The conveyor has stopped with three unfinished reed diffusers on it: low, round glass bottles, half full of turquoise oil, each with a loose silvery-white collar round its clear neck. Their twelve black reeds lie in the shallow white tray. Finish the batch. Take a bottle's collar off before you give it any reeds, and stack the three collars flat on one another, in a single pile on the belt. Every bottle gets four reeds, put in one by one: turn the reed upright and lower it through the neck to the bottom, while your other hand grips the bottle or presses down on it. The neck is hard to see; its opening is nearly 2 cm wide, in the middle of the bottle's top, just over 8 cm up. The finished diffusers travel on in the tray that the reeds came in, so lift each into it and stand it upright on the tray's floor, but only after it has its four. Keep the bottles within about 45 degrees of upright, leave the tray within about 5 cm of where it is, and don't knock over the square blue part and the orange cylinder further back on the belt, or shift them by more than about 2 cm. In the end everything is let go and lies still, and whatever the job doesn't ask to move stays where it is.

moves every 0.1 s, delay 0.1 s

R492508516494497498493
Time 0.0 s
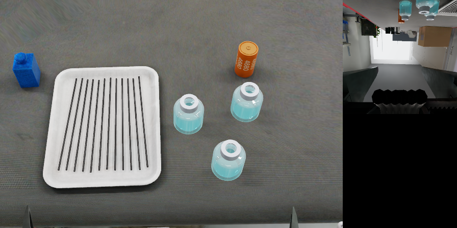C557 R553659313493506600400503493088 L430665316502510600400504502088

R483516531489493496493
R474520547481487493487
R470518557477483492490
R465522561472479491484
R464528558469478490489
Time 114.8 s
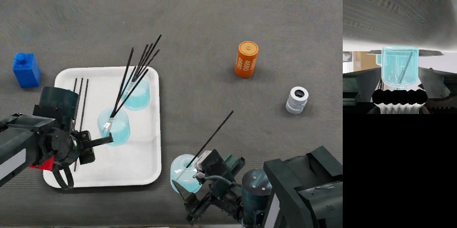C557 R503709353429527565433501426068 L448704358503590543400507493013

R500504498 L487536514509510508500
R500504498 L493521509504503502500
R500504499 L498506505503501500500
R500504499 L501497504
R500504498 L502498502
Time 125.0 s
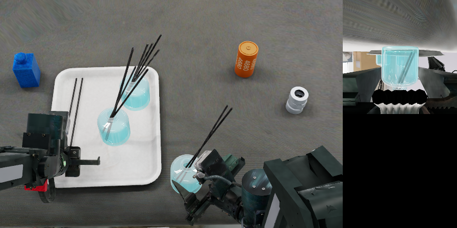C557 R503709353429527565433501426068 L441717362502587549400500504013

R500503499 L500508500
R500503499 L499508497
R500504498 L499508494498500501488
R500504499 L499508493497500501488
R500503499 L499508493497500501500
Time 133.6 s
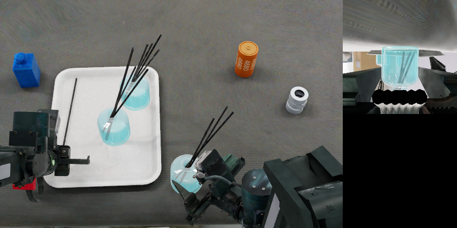C557 R503709353429527565433501426068 L436713362502587549400500505013

R500503499
R500503499 L500508500
R500503499 L500516501
R500503499 L500518500
R500503498 L500516499
R500503499 L500508501
R500503499 L500508498
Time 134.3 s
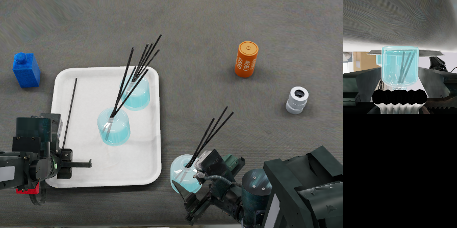C557 R503709353429527565433501426068 L436717364502586552400500505013

R500503499 L500508495497500500488
R500503499 L500508495497500500488
R500503499 L499508494497499501500
R500503499 L498508494497499501500
R500503499 L497507494497499501500
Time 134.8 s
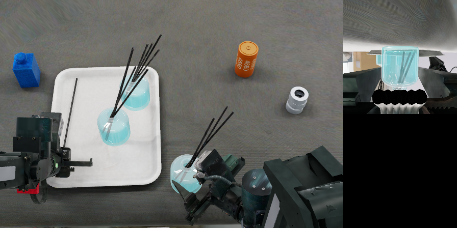C557 R503709353429527565433501426068 L437717364503585552400500505002

R500503499 L498507495497499501500
R500503499 L498499494497499501499
R500503499 L498491494497499501499
R500503499 L501474479494493495499
R500504499 L504459466491486489499
R500503499 L513444460487478480499
R500503499 L521439457483472474499
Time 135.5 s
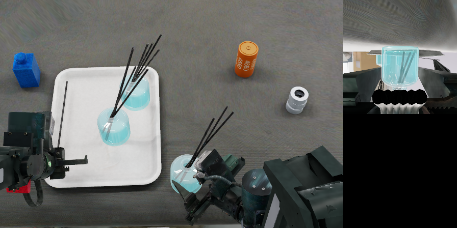C557 R503709353429527565433501426068 L438703354506590544401511490002

R500503499 L530437457481470472499
R500503498 L535438460480470473499
R500503499 L543439465479471473499
R500503499 L547440470479471474499
R500503499 L553442477479471474499
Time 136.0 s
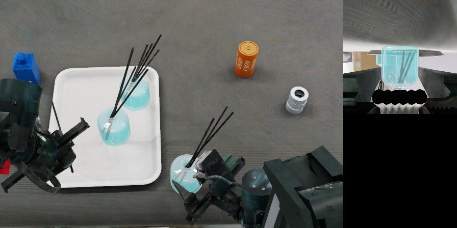C557 R503709353429527565433501426068 L457673340530591527428540444002

R500503499 L556443483479471475499
R500503499 L559446492478471474499
R500503499 L562450499477471474499
R500503498 L563456509475469474499
R500503499 L564458516474468473499
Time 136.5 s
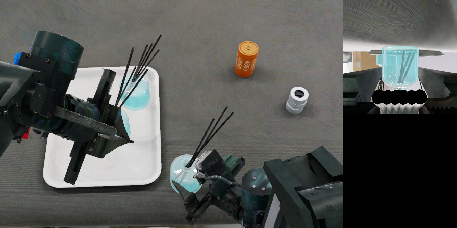C557 R503709353429527565433501426068 L486647339557580520477538411002

R500503499 L556466526473467473499
R500503499 L550472533473467472499
R500503499 L534482532477471477499
R500503499 L520489529482476481499
R500503499 L508493517489486489499
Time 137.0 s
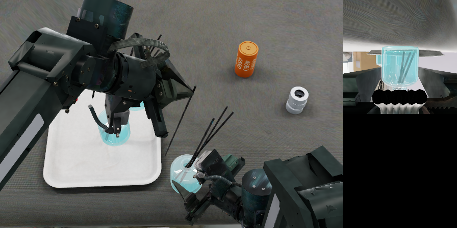C557 R503709353429527565433501426068 L506637353574562526529504404002

R500503499 L504495507495494495499
R500503499 L500498501498498499499
R500503499
R500503499
R500503499
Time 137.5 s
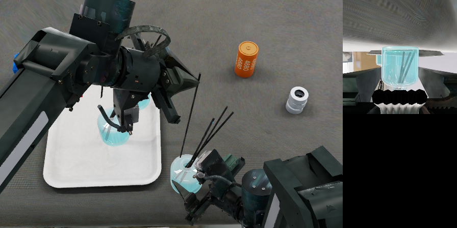C557 R503709353429527565433501426068 L507636354575560527534500406002

R500503499
R500503499
R500503499 L507504500
R500503499 L515508500
R500503499 L511511501
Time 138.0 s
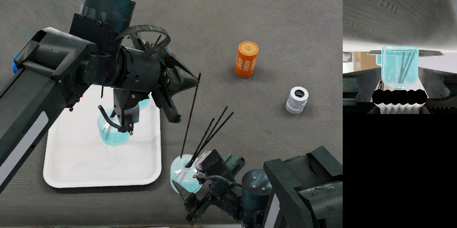C557 R503709353429527565433501426068 L509637355575560527535499406002

R500503499 L505512500
R500503499 L500512501
R500503499 L498512502
R500504499 L497517502
R500503499 L497521501
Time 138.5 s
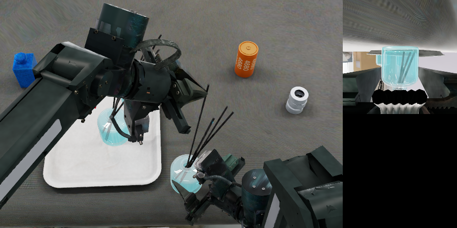C557 R503709353429527565433501426068 L511645354575561526534498406002

R500503499 L497527501
R500503499 L497531501
R500503498 L497527501
R500503499 L498522501
R500503499 L499512501
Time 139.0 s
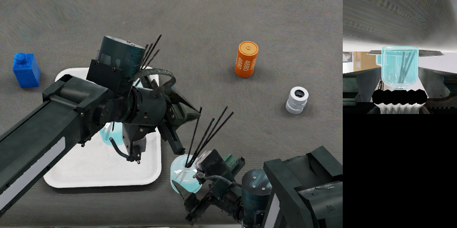C557 R503709353429527565433501426068 L509659353574562526535498406002

R500503499 L500507501
R500503499 L500503500502500499514
R500503499 L500503500501500500512
R500503499 L499502500500500500509
R500503499
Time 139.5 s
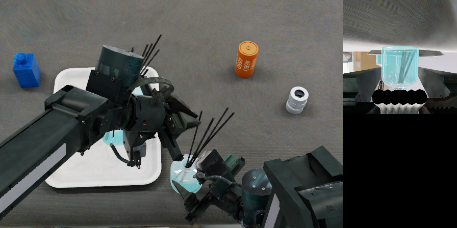C557 R503709353429527565433501426068 L509661353575560527535498406013

R500503499
R500503499
R500503499 L479497493501500500514
R500503499 L458495486501500500514
R500503499 L441484482501500501521
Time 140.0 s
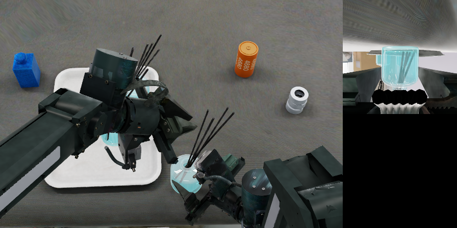C557 R503709353429527565433501426068 L501661351575560528536498407026

R500503499 L436475478501501501515
R500503499 L446475477500502500508
R500503499 L456479480
R500487499 L478490487499503501500
R500471499 L494496492499503501500
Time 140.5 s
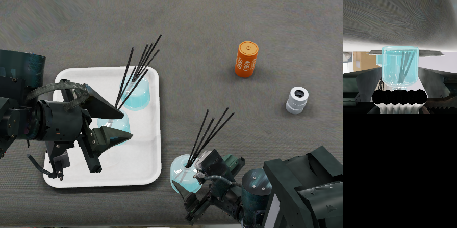C557 R504709352430529565432500426068 L477650343575560529537499407040

R490456505 L500499497
R478442515506499502490 L501499498
R463450525509499503490 L501499498
R452465529508499503490 L501500498
R449478531506500503490
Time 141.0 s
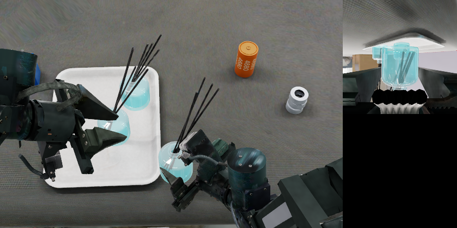C557 R493698356430534563433498426068 L477650343575561528535499406040

R448481531507500503490
R461490527508501504490
R473499521508500504490
R487493515507500504490
R492479512509500505490
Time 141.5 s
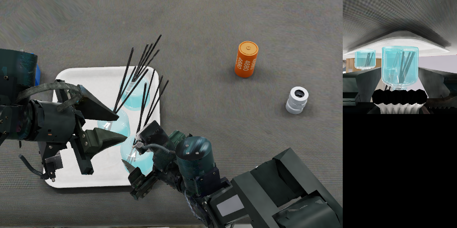C557 R478706362431539562433498426068 L477650343575561527535499406040

R493469511510500506490
R493470510510500506490
R494471510510500506490
R494471510510499506490
R495476508508499505490
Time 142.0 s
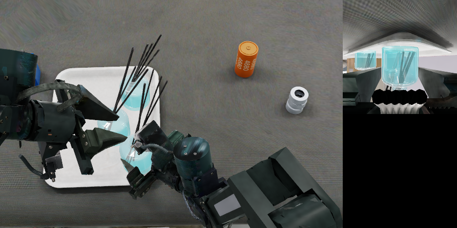C557 R477703364431534564432499427068 L477650343575561527535499406040

R496484505505499503490
R499492502
R500497501
hold
hold
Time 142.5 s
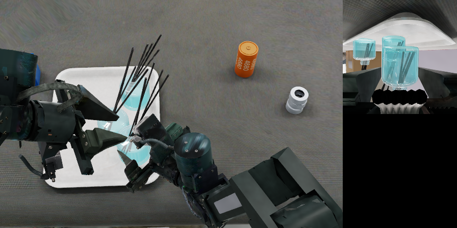C557 R476699365429530564433500426068 L477650343575561527535499406040

hold
R500509500
R500519500
R500524500
R500523499
R500514500
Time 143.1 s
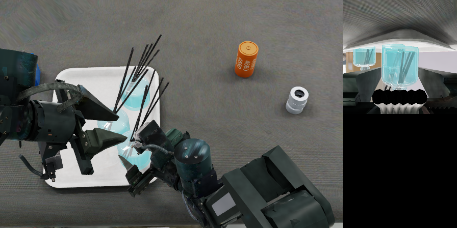C557 R476706365429530564433500426068 L477650343575561527535499406040

R500511500
R500509500
R500507500
R501506500499500500517
R501506499499500499517
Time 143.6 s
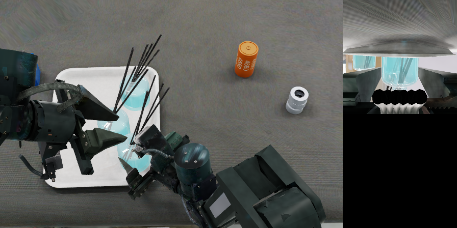C557 R476707366429528565433501426071 L477650343575561527535499406040

R501506499499500499512
R502510497497501498500
R502511497497501498500
R502510497497501498500
R501508498
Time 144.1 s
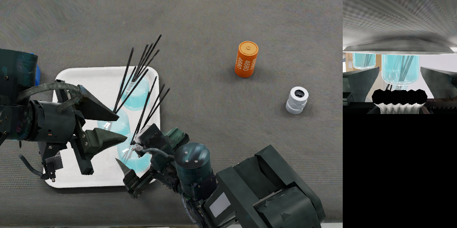C557 R476708366429527565433501426083 L477650343575561527535499406040

R512494488
R522480478
R532472462
R536472449
R529483449
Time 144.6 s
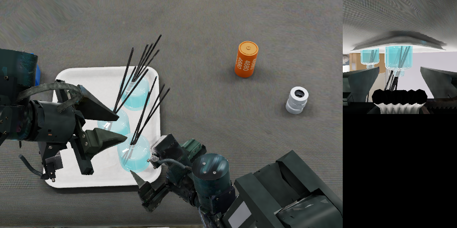C557 R488702351430531565432499427083 L477650343575561527535499406040

R521489458503499501500
R510492478503499501500
R503493493
R500493501
R500495500
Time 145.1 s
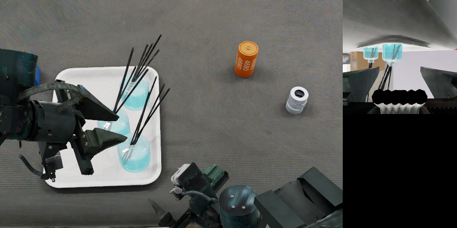C557 R493700341430530565432500427083 L477650343575561527535499406040

R499496500
R499496500
R500497500
R500498500
hold
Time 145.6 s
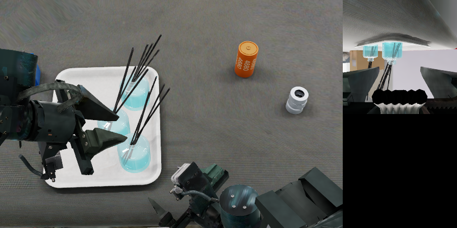C557 R493699341429529565433501426083 L477650343575561527535499406040

hold
hold
hold
hold
hold
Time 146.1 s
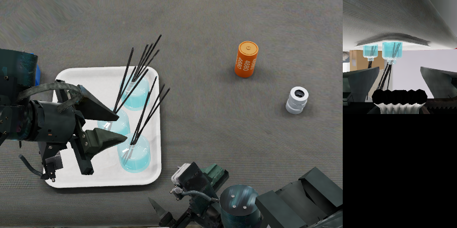C557 R493699341429529565433501426083 L477650343575561527535499406040

hold
hold
hold
hold
hold
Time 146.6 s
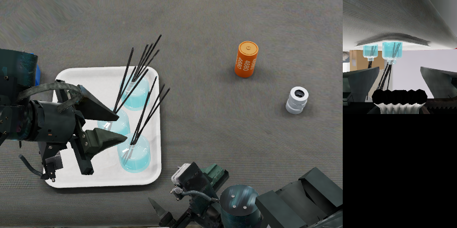C557 R493699341429529565433501426083 L477650343575561527535499406040

hold
hold
hold
hold
hold
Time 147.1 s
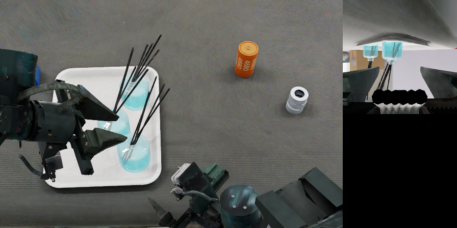C557 R493699341429529565433501426083 L477650343575561527535499406040

done
